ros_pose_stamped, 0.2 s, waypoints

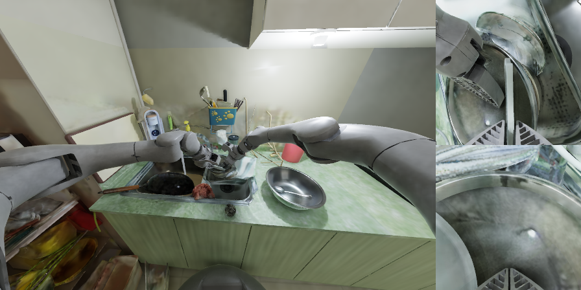R 720 4 -10, 32 48 -81, 83 -55 0, 0. L 620 53 91, 55 -28 -79, -70 36 -62, 6. Base. Camera 42 27 554, 87 -1 -49, -1 -100 0
right_pose: {position: {x: 0.7205, y: 0.0041, z: -0.0105}, orientation: {x: -0.839, y: -0.451, z: -0.269, w: 0.142}}
right_gripper: {position: 0.0000}
left_pose: {position: {x: 0.6204, y: 0.0529, z: 0.0910}, orientation: {x: -0.491, y: 0.807, z: -0.278, w: 0.173}}
left_gripper: {position: 0.0061}
base: {forward: 0.0000, left: 0.0000, turn_left: 0.000}

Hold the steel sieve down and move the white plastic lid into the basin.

right_pose: {position: {x: 0.7204, y: 0.0041, z: -0.0106}, orientation: {x: -0.839, y: -0.451, z: -0.269, w: 0.142}}
left_pose: {position: {x: 0.5920, y: 0.0544, z: 0.1192}, orientation: {x: -0.480, y: 0.813, z: -0.283, w: 0.170}}
left_gripper: {position: 0.0000}
base: {forward: -0.0001, left: 0.0000, turn_left: 0.001}
